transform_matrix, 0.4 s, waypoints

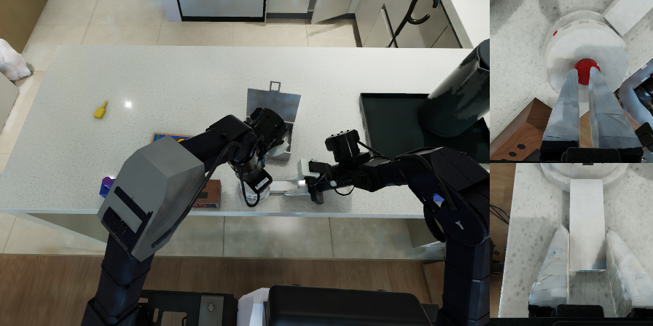R 330 -31 16, -3 82 -58, 100 4 1, 26. L 331 63 76, 12 -15 -98, -73 -68 1, 7. Camera 72 74 691, 43 2 -90, 4 -100 0
right matrix: -0.027 0.999 -0.029 0.330 0.577 0.039 0.816 -0.031 0.816 0.006 -0.578 0.016; gripper: 0.026
left matrix: 0.667 -0.735 0.120 0.331 -0.720 -0.678 -0.147 0.063 0.189 0.011 -0.982 0.076; gripper: 0.007

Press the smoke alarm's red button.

right matrix: -0.020 0.999 -0.032 0.332 0.577 0.038 0.816 -0.032 0.816 -0.002 -0.578 0.016; gripper: 0.000
left matrix: 0.666 -0.736 0.123 0.330 -0.722 -0.677 -0.145 0.062 0.190 0.008 -0.982 0.072; gripper: 0.002
